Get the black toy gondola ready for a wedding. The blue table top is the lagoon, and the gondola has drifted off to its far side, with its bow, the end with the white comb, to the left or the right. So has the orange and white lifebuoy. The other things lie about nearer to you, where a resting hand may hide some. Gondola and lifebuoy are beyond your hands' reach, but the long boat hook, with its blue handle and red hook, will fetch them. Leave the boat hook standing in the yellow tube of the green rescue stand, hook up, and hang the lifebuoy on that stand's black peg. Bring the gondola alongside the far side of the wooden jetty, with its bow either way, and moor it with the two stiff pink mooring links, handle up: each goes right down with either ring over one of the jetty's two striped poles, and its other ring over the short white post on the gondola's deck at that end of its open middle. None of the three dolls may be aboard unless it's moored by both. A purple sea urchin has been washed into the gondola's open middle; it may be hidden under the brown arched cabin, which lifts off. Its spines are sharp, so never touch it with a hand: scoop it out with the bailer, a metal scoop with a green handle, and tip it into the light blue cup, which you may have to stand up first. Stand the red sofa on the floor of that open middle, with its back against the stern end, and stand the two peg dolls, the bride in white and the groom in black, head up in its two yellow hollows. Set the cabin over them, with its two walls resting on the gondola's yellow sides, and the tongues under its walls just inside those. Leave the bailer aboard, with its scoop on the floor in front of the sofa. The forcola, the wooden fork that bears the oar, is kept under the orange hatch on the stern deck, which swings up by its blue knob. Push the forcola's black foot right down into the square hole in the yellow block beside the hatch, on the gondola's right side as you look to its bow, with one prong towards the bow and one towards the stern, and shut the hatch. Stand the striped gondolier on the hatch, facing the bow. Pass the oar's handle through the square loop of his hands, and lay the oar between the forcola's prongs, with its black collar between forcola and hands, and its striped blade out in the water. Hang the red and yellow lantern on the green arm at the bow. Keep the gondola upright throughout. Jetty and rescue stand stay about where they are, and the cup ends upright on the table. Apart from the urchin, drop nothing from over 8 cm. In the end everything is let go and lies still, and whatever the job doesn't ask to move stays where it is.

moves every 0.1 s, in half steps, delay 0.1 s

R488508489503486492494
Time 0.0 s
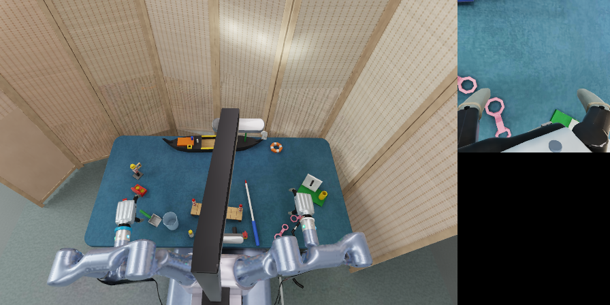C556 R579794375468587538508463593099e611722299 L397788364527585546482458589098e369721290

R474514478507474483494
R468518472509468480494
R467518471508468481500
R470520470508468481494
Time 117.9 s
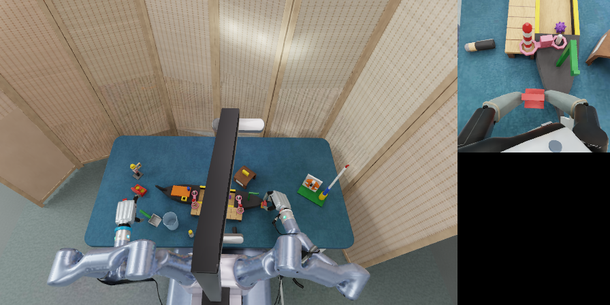C556 R547795373440580508509497600022e606736278 L397788364527585546482458589098e369721290

R491494511494500501490
R495494511494502501490
R496496509
R498498506
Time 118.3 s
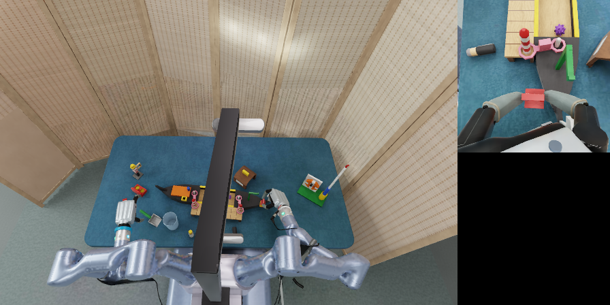C556 R545794375440580504510502599022e608734285 L397788364527585546482458589098e369721290

Re503494509
Re503494507
hold
hold
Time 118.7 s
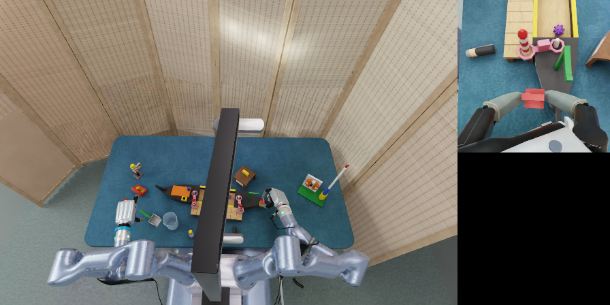C556 R545794375440580504510502599022e608733288 L397788364527585546482458589098e369721290

hold
R503504521498500492490
R505510542497500486490
R504510551499500487490
R504510548499502490490
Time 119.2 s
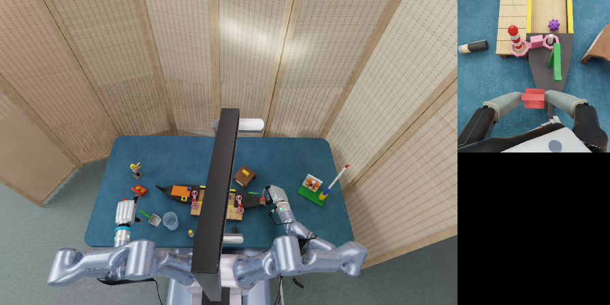C556 R546795380445583503510503599022e608733295 L397788364527585546482458589098e369721290

R494506534
R484504520
R476502510
R472502505
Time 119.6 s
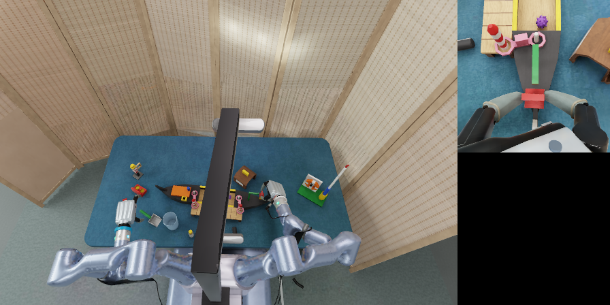C556 R544796386448585504511502599022e607735304 L397788364527585546482458589098e369721290

R470500502
R473500501498500499490e487510530
R482502502e492506523
R484502502
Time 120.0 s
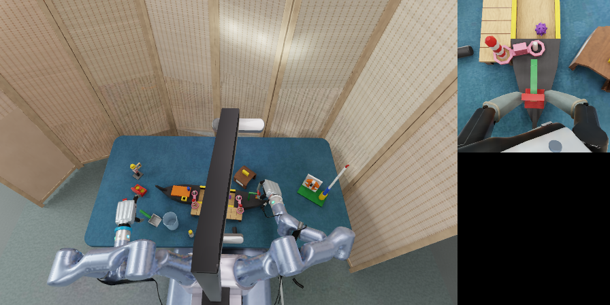C556 R539796387448586504511502599022e604737308 L397788364527585546482458589098e369721290

R486504500
R486506500499500497490
R488510499
R492512502501500496490
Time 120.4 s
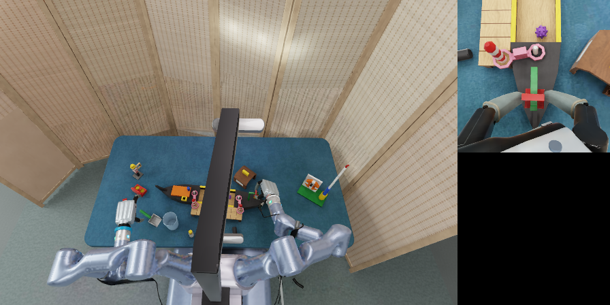C556 R537797387449586503511503599022e603739311 L397788364527585546482458589098e369721290

R496512502499500494490
R496506502
hold
hold
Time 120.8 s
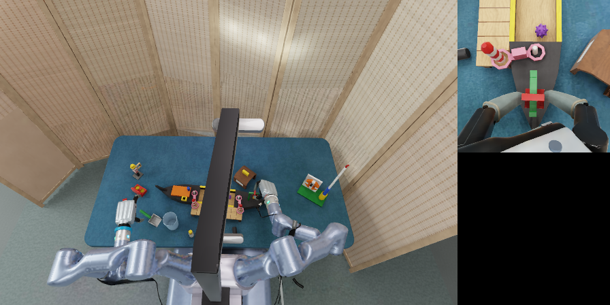C556 R536798388452587503511502599022e601741313 L397788364527585546482458589098e369721290

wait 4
R500500500500500500521
R500500500500500500521
R500500500500500500517
R500500500500500500505
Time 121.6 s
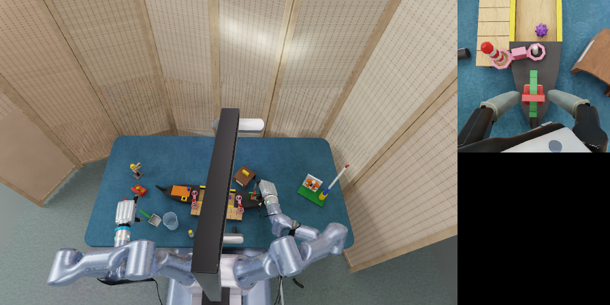C556 R536799388452587503511503599032e601741313 L397788364527585546482458589098e369721290

hold
hold
hold
R508486498 L496512502497514508490
